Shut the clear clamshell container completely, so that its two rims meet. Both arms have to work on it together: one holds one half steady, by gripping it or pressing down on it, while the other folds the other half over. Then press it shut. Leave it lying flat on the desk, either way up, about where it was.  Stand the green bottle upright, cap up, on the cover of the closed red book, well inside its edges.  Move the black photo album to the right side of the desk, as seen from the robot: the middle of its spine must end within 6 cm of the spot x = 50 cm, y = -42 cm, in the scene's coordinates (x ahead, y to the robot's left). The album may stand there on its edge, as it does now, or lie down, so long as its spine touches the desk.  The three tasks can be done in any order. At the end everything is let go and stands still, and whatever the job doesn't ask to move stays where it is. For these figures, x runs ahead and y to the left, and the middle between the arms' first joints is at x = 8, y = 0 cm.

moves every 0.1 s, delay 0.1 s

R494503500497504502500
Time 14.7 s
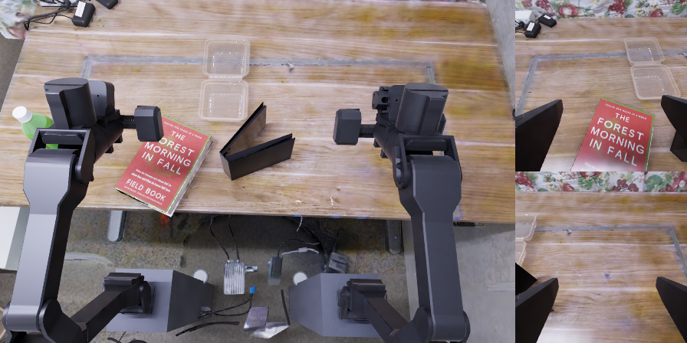C569 R557652341499564577600500501087 L434653341503564577600498498086

R487506499494509504500
R478510498490515507493
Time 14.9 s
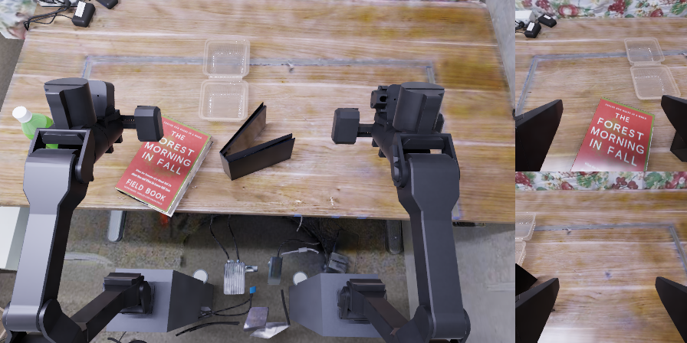C569 R556653341501566575600502497086 L434653341503564577600498498086

R473512498488519509493
R470514498486522509491
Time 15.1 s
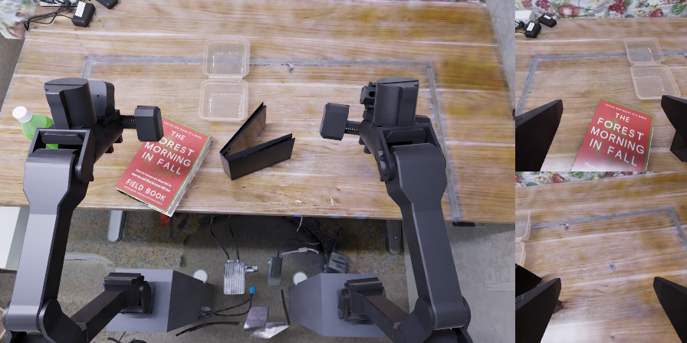C569 R551655341506572570599506486078 L434653341503564577600498498086

R469514498486523510500
R469513497486523510491
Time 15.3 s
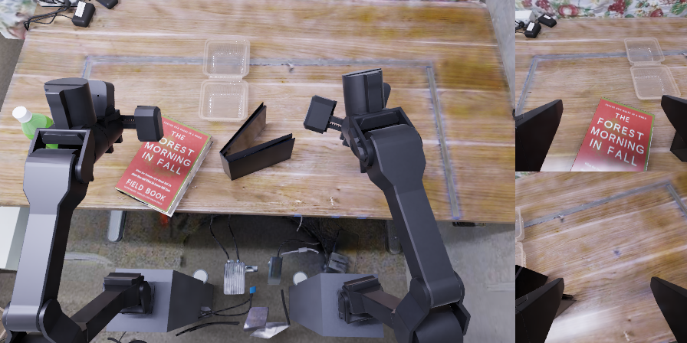C569 R545658341512578561595509470073 L434653341503564577600498498086

R470514497485523510500
R470513498485523510492
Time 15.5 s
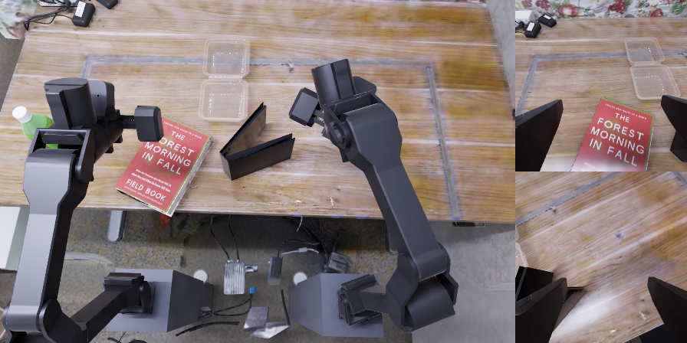C569 R538661340515585550588512454068 L434653341503564577600498498086

R470514498485523510500
R467514497489523513491
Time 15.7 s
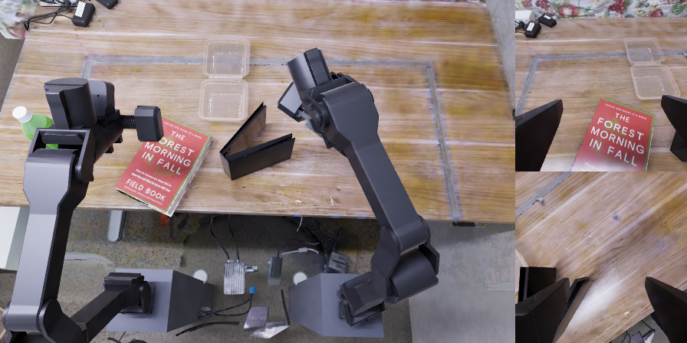C569 R533663340517591539578511439063 L434653341503564577600498498086

R466514497492524515500
R462517498493523516491
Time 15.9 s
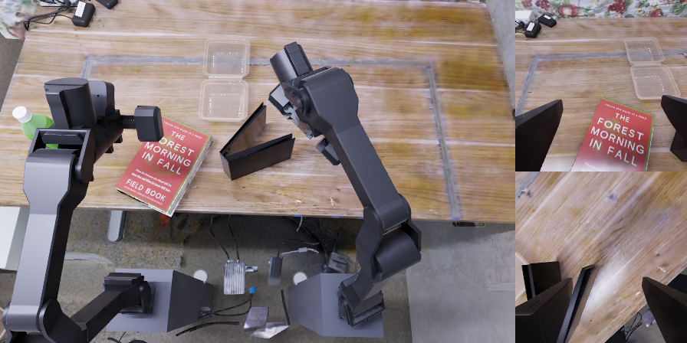C569 R526666339515594529566513426058 L434653341503564577600498498086

R458519498492521517500
R456523497492515513494
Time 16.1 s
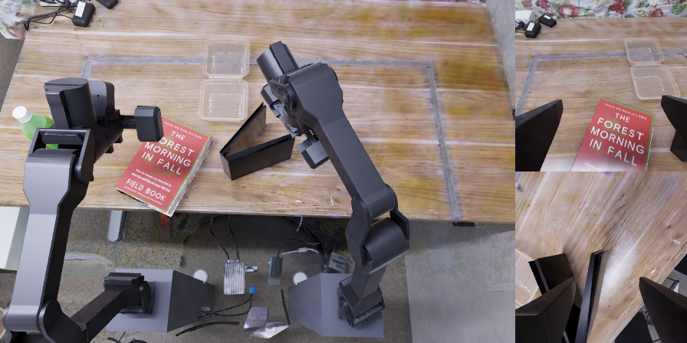C569 R518670339509597523552515416052 L434653341503564577600498498086

R457525498492511508500
R464522498494505503500
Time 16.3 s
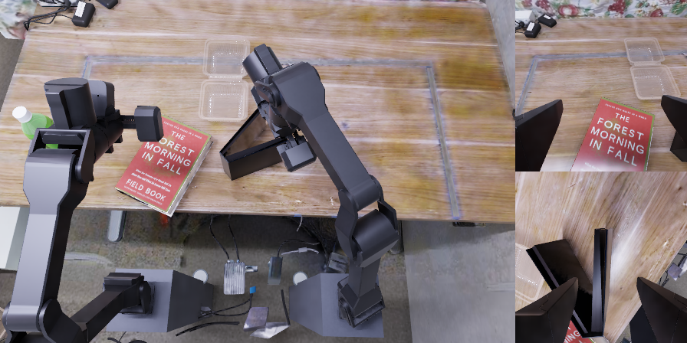C569 R510675338502599517542514410050 L434653341503564577600498498086

R471518499496502501500
R485509499
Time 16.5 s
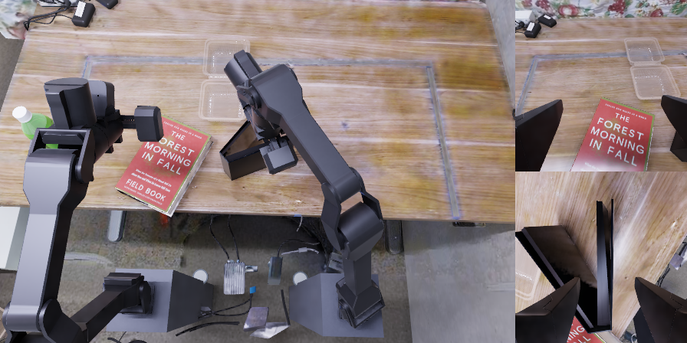C569 R503679338502599513539511409049 L434653341503564577600498498086

R495502500
hold
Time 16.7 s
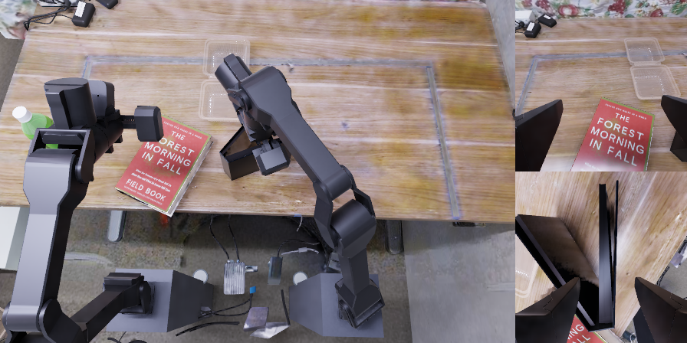C569 R500681338502599512539510409049 L434653341503564577600498498086

hold
hold
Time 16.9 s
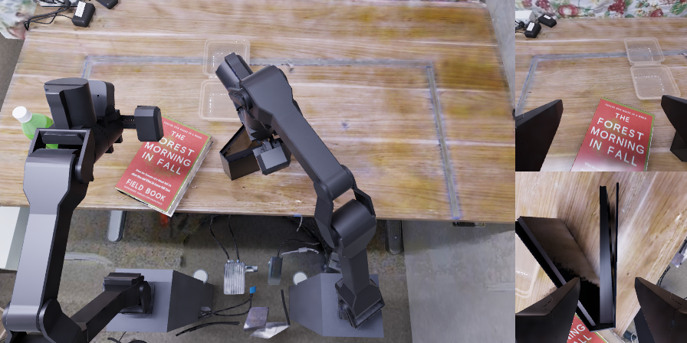C569 R500681338502599512539511408049 L434653341503564577600498498086

hold
R500509501498499499500
R500517501495499498500
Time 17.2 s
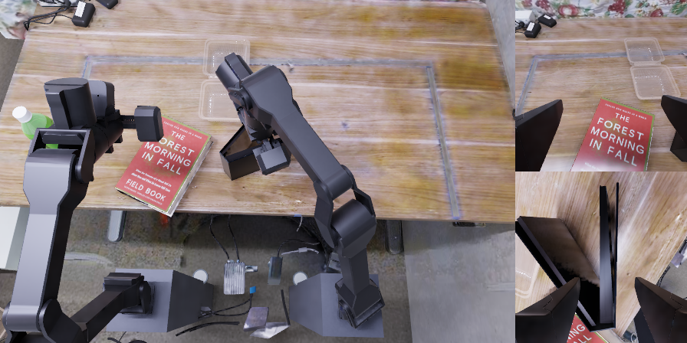C569 R500681338502599512539510408049 L434653341503564577600498498086

R500524500493499497500
R500526500493500496500
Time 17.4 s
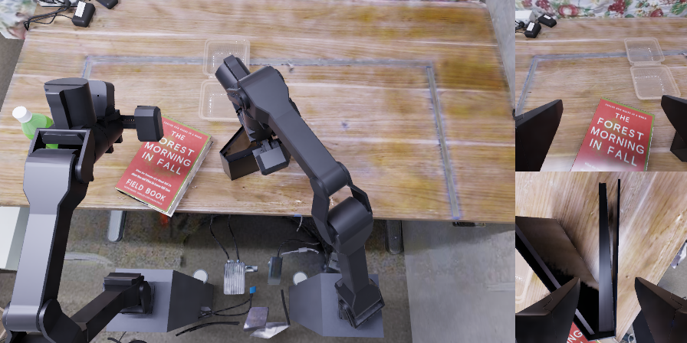C569 R500685338504600508539506408049 L434653341503564577600498498086

R500527500496500497500
R500528501
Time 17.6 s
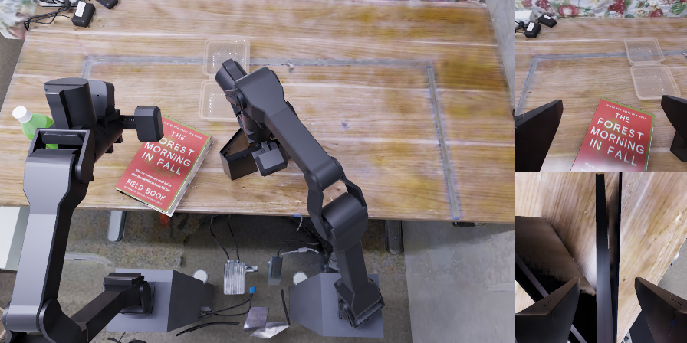C569 R500690338506600504540501408049 L434653341503564577600498498086

R499526501
R500524500
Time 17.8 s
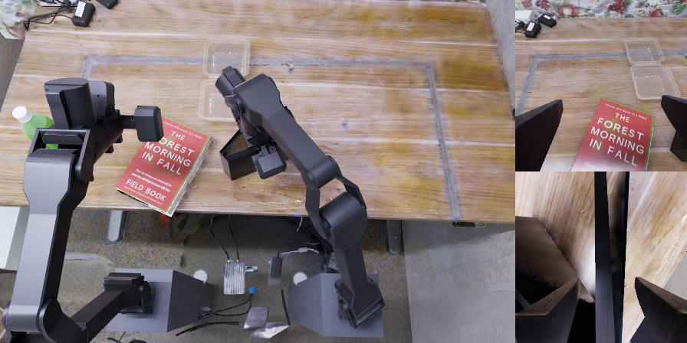C569 R500696338507600503540500408049 L434653341503564577600498498086

R500514500500500500460
R500504500500500500460
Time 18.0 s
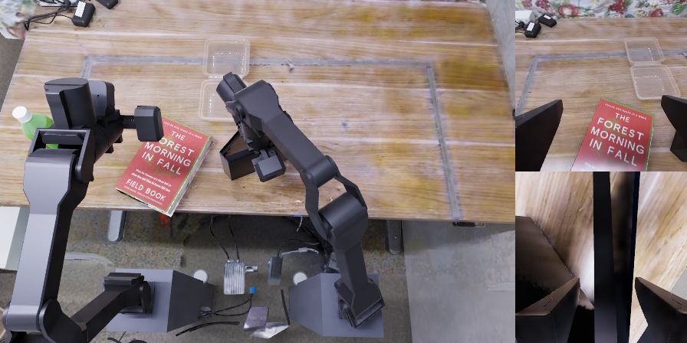C569 R500700338506600503540500408042 L434653341503564577600498498086

R500499500501500500465
R500499501501500500487
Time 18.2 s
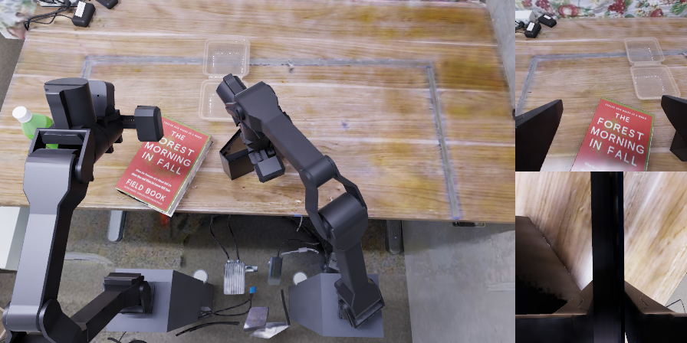C569 R500701338507600503540500408009 L434653341503564577600498498086

R500500500
hold
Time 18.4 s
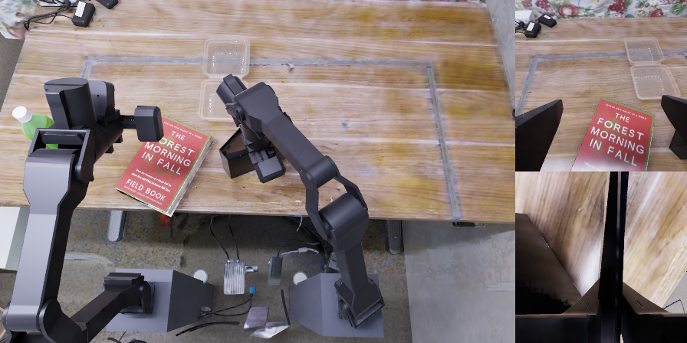C569 R500701338507600503540500408005 L434653341503564577600498498086

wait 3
R500488500
R500477500
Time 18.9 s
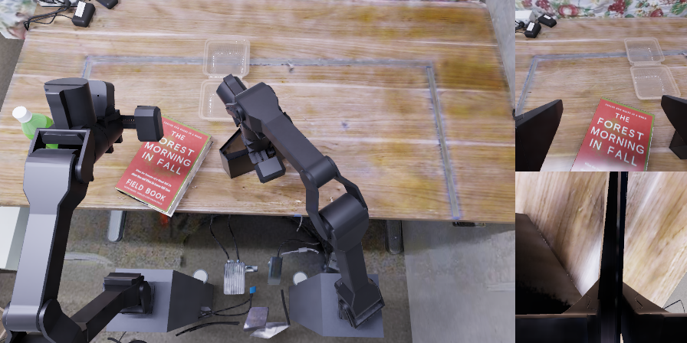C569 R500700338507600504540501408005 L434653341503564577600498498086

R500467501502500501496
R500464500503500502496
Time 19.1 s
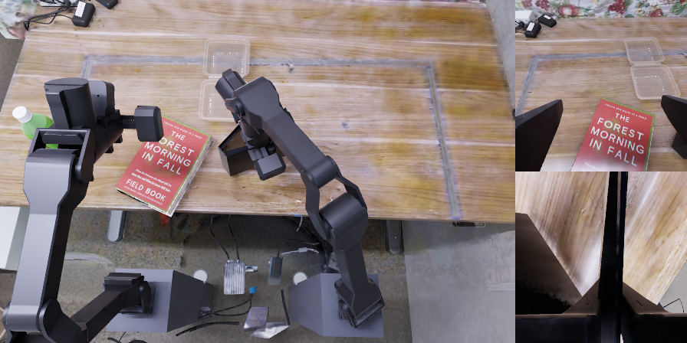C569 R500695338507600504540501408005 L434653341503564577600498498086

R500466501505500504496
R500468500507500505496
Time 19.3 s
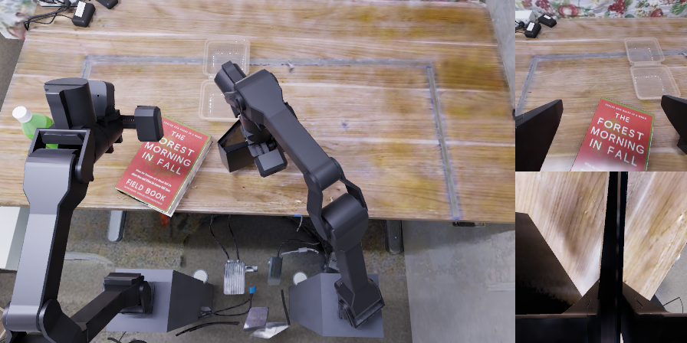C569 R500688338505600506540503408005 L434653341503564577600498498086

R500482500504500503496
R499493501
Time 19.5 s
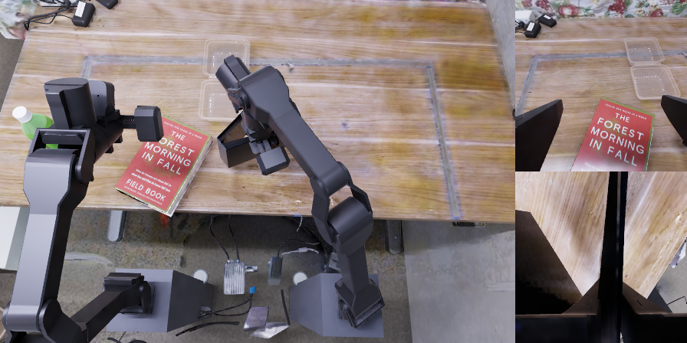C569 R500683338502599510540508409005 L434653341503564577600498498086

hold
hold
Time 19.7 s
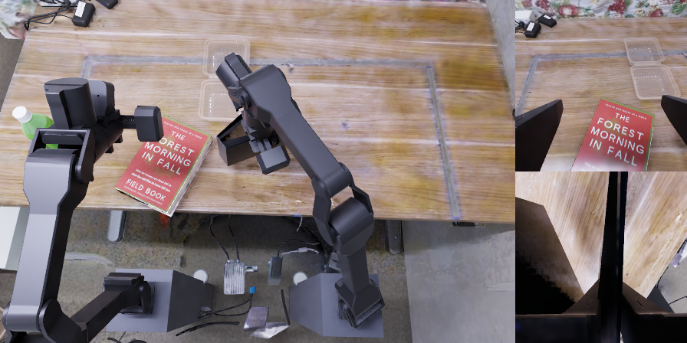C569 R500682338502599510540509409005 L434653341503564577600498498086

hold
hold
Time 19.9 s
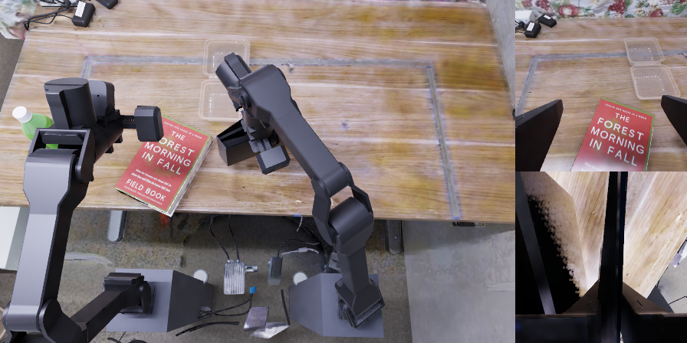C569 R500682338502599510540509409005 L434653341503564577600498498086

hold
hold
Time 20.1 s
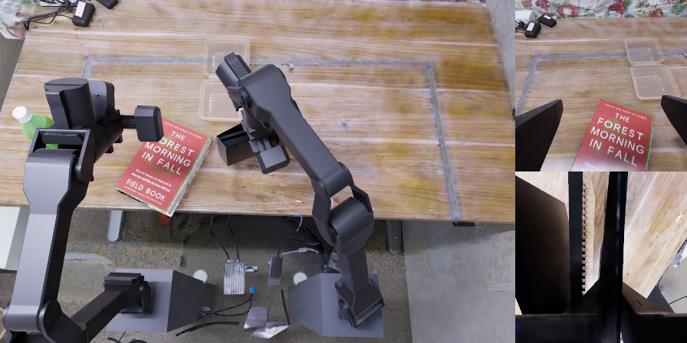C569 R500682338502599510540509409005 L434653341503564577600498498086

hold
R514500501500501500496
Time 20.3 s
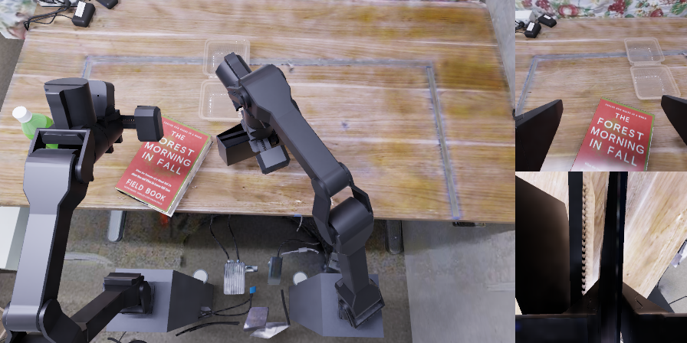C569 R500682338502599511540509409005 L434653341503564577600498498086

R528500502500503500496
R546500504499506500496
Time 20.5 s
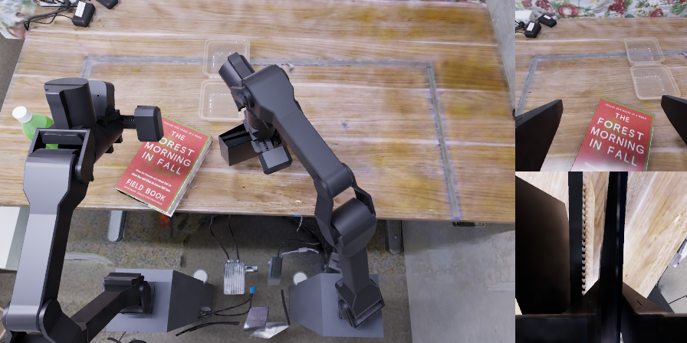C569 R503682338502599510538509408005 L434653341503564577600498498086

R556500505499507499496
R564500506499508499496
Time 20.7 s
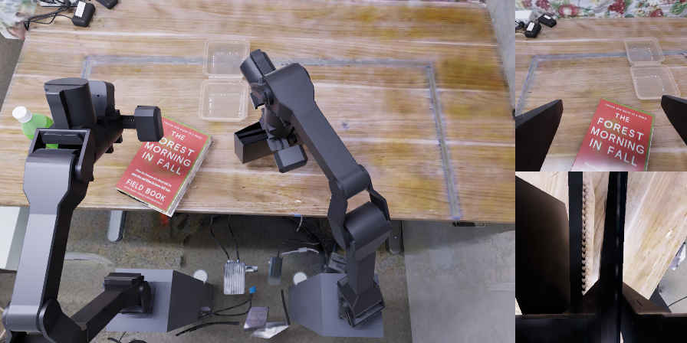C569 R513682339502600510534508406005 L434653341503564577600498498086

R566499506499508499496
R566500505499508499496
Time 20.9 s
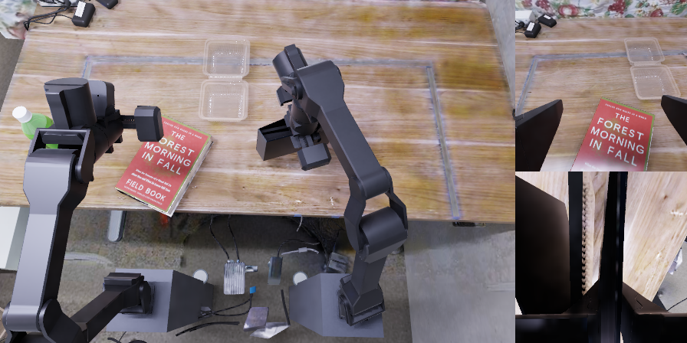C569 R526682341504600509529507404005 L434653341503564577600498498086

R567500505498509499496
R567500506498509500496
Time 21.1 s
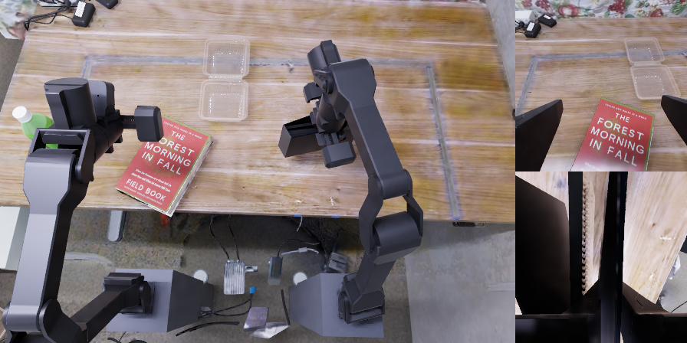C569 R540681342505600508523506403005 L434653341503564577600498498086

R567499506499508500496
R566500505499508499496
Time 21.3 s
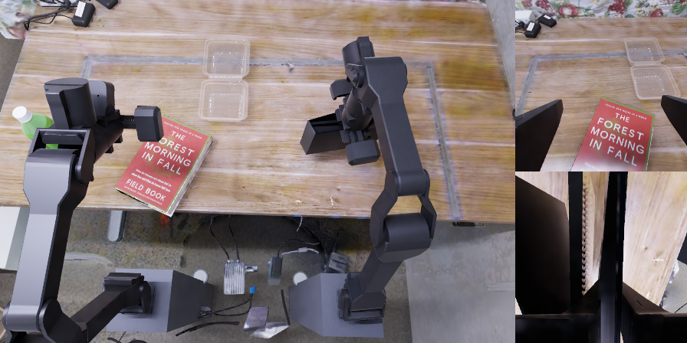C569 R553681343505600506517505402005 L434653341503564577600498498086

R566500506499508499496
R566499506499509499496
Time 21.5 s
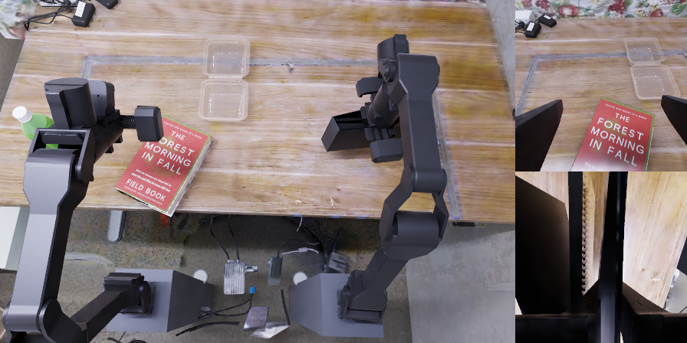C569 R566681345506600505511505401005 L434653341503564577600498498086

R566499506500509499496
R566500506502508498496
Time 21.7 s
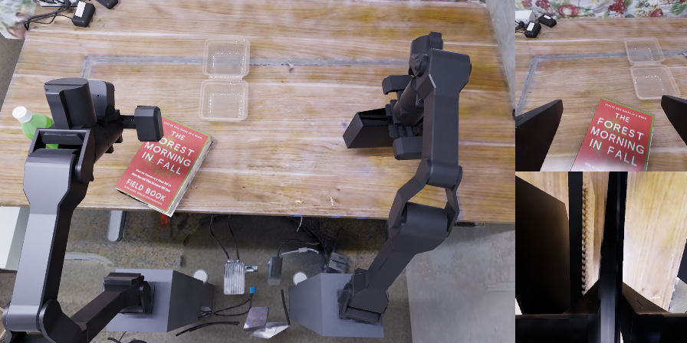C569 R580681346506600504505504400005 L434653341503564577600498498086

R566500506504508497496
R566501506504508496496
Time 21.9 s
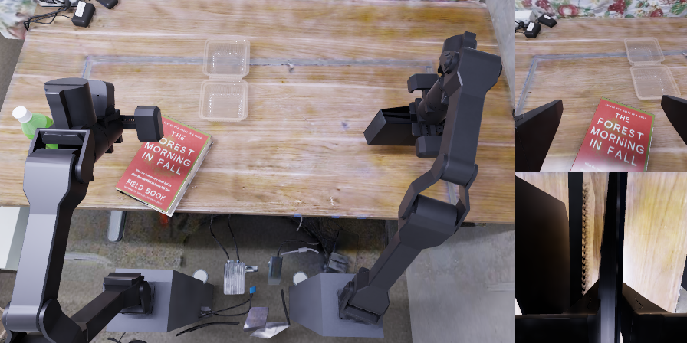C569 R593681347508600505499506400005 L434653341503564577600498498086

R565501506504508496496
R555511505503507497496
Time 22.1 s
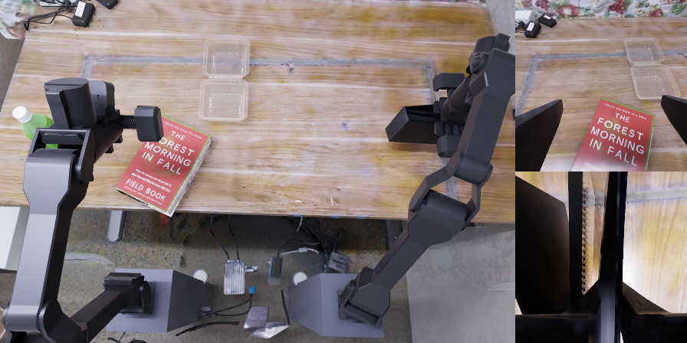C569 R606682349511599508493509401005 L434653341503564577600498498086

R544521504502506498496
R523532503497503501496
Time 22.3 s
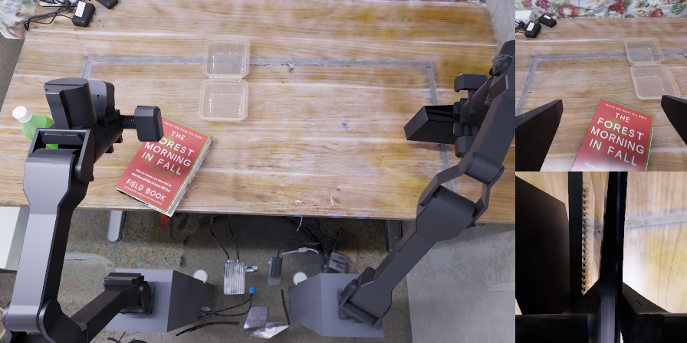C569 R617685350513599509489511401005 L434653341503564577600498498086

R508537501493501504496
R500531500493499504496
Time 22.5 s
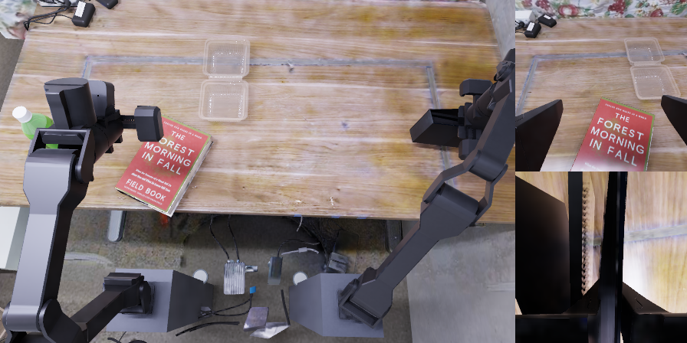C569 R621691350512599507486508401005 L434653341503564577600498498086

R500523499495499503496
R500514499497500502496
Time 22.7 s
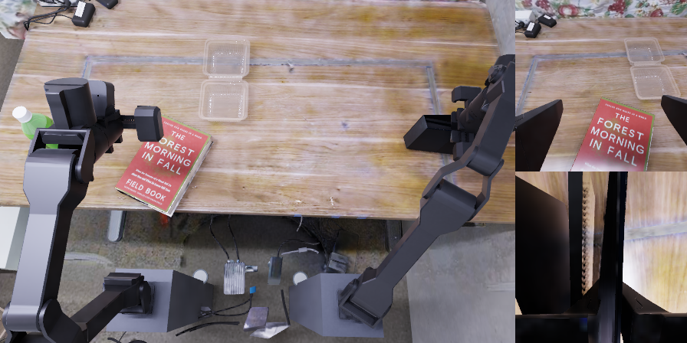C569 R621698350509600502487503401005 L434653341503564577600498498086

R500511500
R499506500
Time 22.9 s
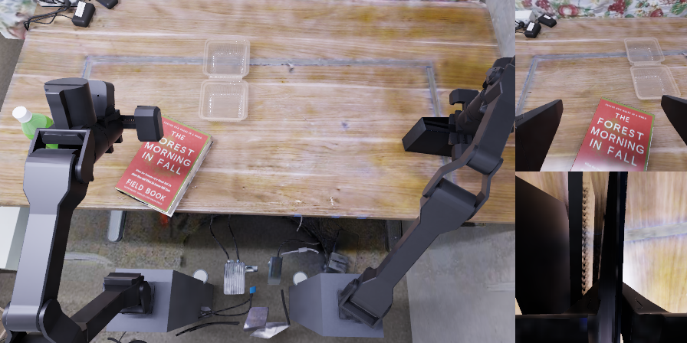C569 R621700350508600500487501401005 L434653341503564577600498498086

R499502500
R500502500499500501540
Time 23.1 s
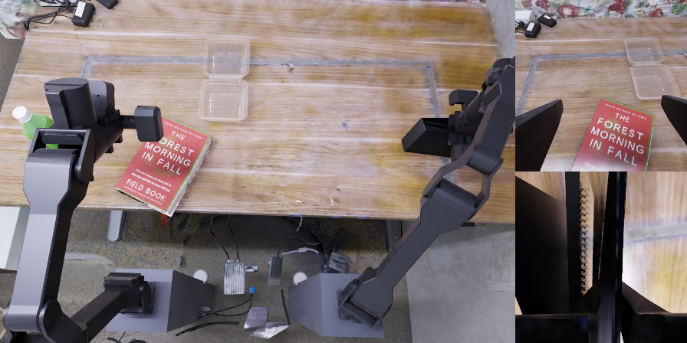C569 R621700350508600500487501401005 L434653341503564577600498498086

R500501500499500501540
R499502500499500500538
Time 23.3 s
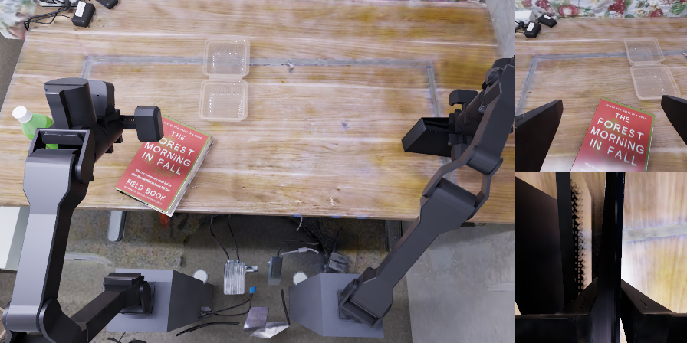C569 R621701350508600500487501401023 L434653341503564577600498498086

R499501500500500500517
R500500499
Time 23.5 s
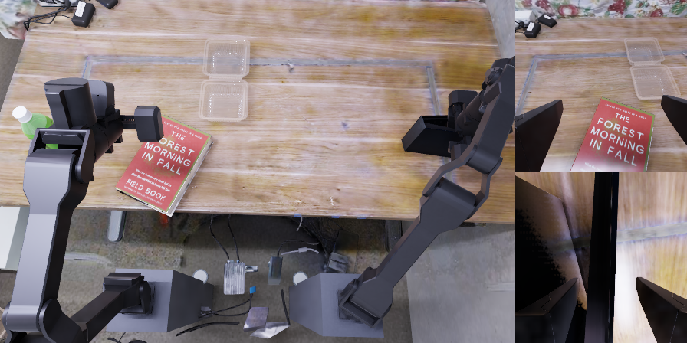C569 R621701350508600499487500401051 L434653341503564577600498498086

hold
hold
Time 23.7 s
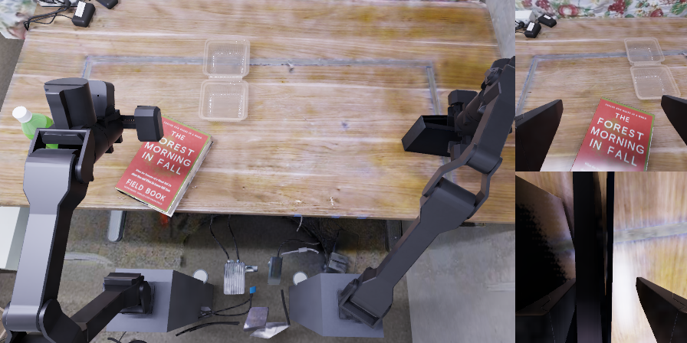C569 R621701350508600499487500401051 L434653341503564577600498498086

hold
hold
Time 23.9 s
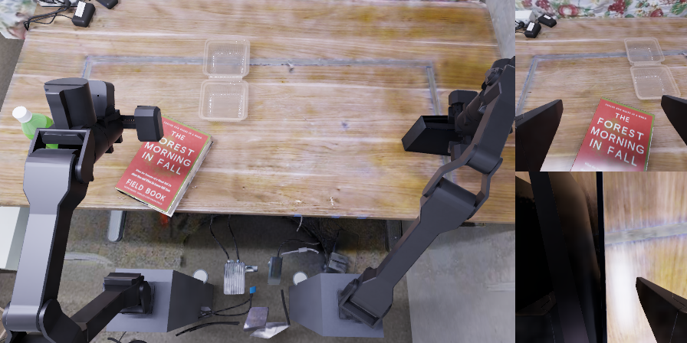C569 R621701350508600499487500401051 L434653341503564577600498498086

hold
hold
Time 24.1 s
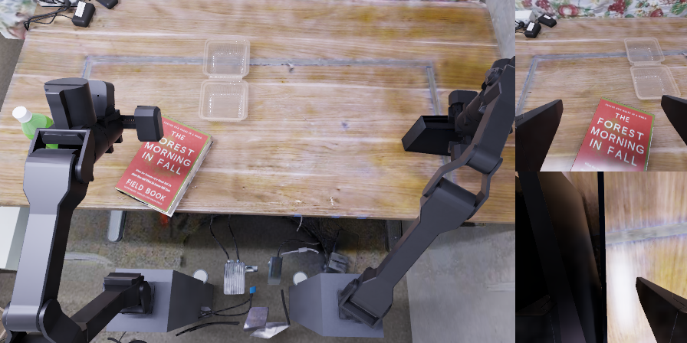C569 R621701350508600499487500401051 L434653341503564577600498498086

R500487500502500498500 L503506512
R500473500505500496500 L507513523
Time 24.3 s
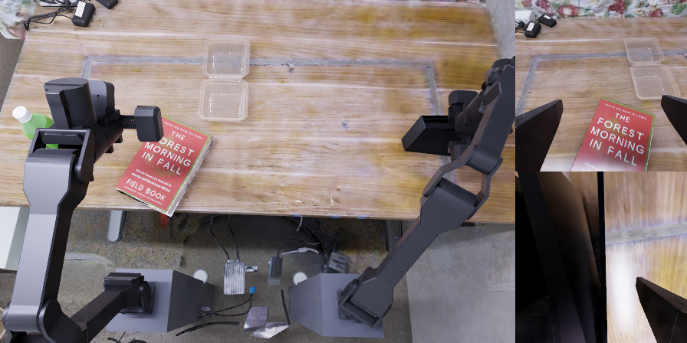C569 R621701350508600500487501401051 L434653342503564577600498498086

R497453501510498493500 L511523539500501500500
R493440503514496491500 L513528549
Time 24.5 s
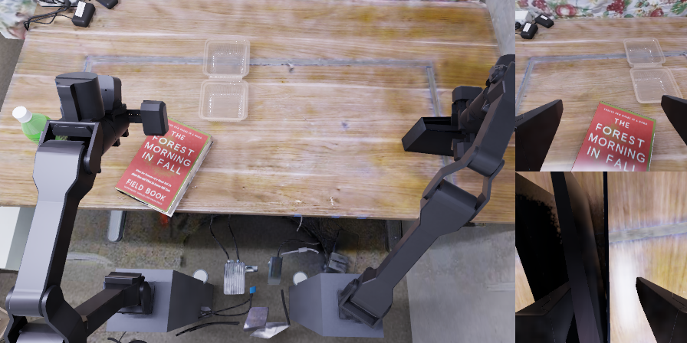C569 R621694350511599504487506401051 L436657347503564577600498498086

R470461508506486495500 L516531556500502501500
R448487513496475499500 L516532557
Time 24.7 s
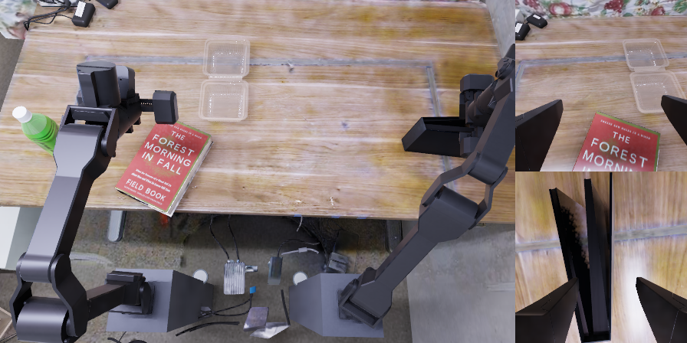C569 R618682351516598514492515401051 L439663358504565576600498497086

R437504515493469499508 L516532558
R440505515498469497508 L516531558500501500500
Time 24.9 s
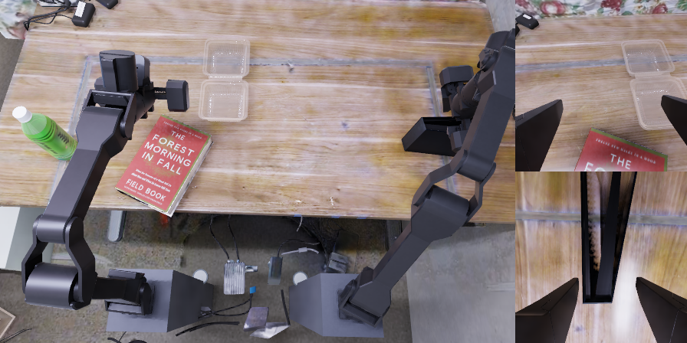C569 R606681354513598512512511401052 L442670369504565576600499496086

R445505514503470494508 L516531558
R447506514506469493500 L517531558500502500500
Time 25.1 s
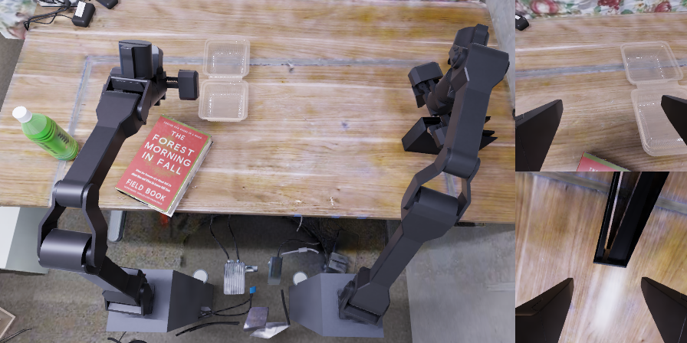C569 R595682356513598515532510406060 L445677381504565576600499495086

R448506513506469494505 L516532558
R449505513506469494505 L517532557500502501500
